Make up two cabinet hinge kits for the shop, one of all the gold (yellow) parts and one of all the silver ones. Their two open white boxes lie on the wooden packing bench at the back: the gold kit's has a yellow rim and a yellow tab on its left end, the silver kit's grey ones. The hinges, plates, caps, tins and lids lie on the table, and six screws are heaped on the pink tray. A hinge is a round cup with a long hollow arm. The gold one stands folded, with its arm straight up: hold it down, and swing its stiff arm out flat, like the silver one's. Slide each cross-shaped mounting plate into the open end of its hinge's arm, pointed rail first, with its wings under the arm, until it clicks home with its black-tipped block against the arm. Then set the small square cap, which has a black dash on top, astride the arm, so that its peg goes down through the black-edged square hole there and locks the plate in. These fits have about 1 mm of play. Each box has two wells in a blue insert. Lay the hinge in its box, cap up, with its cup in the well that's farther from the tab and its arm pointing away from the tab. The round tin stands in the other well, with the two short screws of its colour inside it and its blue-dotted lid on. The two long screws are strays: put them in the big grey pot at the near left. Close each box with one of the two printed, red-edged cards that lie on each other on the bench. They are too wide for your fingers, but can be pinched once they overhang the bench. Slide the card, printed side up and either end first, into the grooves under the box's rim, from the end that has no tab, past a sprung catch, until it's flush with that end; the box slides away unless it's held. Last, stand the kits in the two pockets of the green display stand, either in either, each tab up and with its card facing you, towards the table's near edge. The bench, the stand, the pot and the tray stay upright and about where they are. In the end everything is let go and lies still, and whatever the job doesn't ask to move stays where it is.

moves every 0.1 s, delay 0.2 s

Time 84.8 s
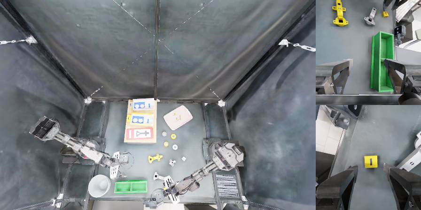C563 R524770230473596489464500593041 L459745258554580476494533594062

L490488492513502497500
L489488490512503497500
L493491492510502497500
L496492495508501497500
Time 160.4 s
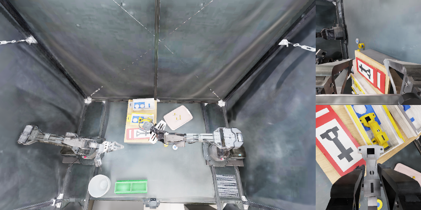C563 R498731325464579550553473581018 L450734290581559499559419499062

R489482529494499501490
R489482530495498503490
R486480530494493504490
R484479536494492504490
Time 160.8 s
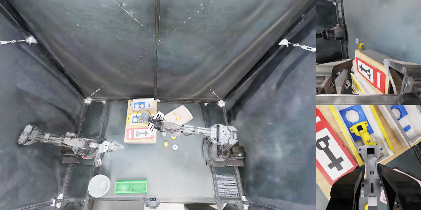C563 R495729335465584542549478585018 L450734290581559499559419499062

R490482531496496504490
R489483531496495505490
R486482531496490506490
R484482537495489508490
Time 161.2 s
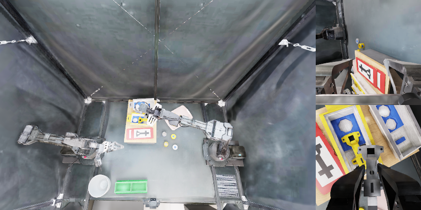C563 R492726346463587533542484590018 L450734290581559499559419499062

R490483531497494507490
R490485531498493508490
R486486531498488509490
R485487534498487510490
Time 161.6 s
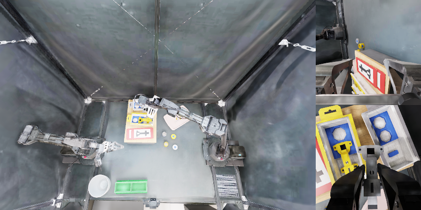C563 R489725357457587523532491594018 L450734290581559499559419499062

R489492539498488510490
R490496535499488510490
R490497528499489509490
R491493518500493508490
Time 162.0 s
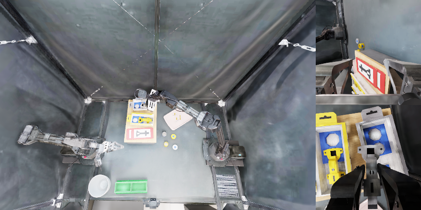C563 R485728368449585511515496599018 L450734290581559499559419499062

R492493511499493507490
R493495506499493507490
R494494505500494507490
R495492507500495506490
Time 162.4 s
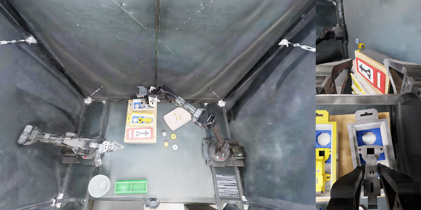C563 R484732374444583503505500600018 L450734290581559499559419499062

R495492506500496506490
R496490505501497506490
R496489505501497506490
R496490504500496505490
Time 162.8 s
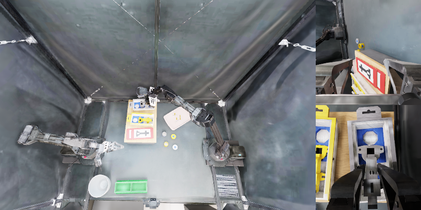C563 R483736375442582498498502600018 L450734290581559499559419499062

R497492504500497505490
R497487504501498505490
R497484503502500505490
R496484502502500504490
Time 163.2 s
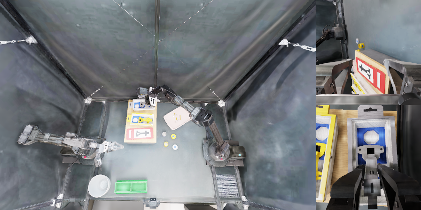C563 R483738376442581494494503600018 L450734290581559499559419499062

R496483502502500504490
R497483501501500504490
R497482502502500505490
R497485502502500504490
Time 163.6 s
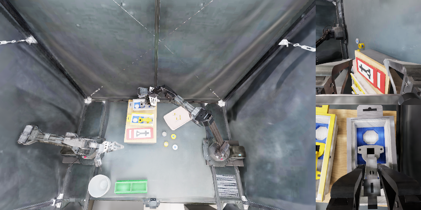C563 R483738376441581494494503600018 L450734290581559499559419499062

R498486501501500503490
R500488501
R500490500
R500493500
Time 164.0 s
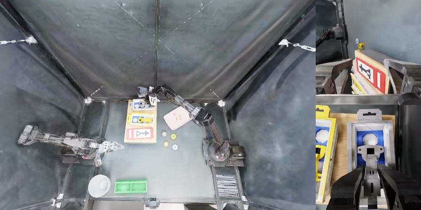C563 R482737376440579494494503600018 L450734290581559499559419499062

R500495500
R500497500
hold
hold
